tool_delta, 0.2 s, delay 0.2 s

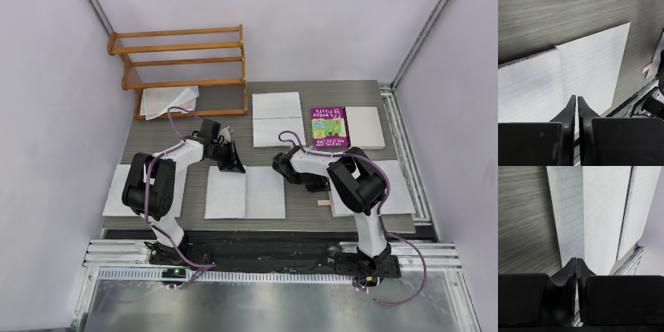R 248 919 402, 71 65 26, 67 -74 0, 0. L -65 888 465, 64 75 17, 76 -65 0, 0. Camera 949, -4 88 47, 100 5 0

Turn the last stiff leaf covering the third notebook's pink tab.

R501526495480501494500 L500500500500500500500
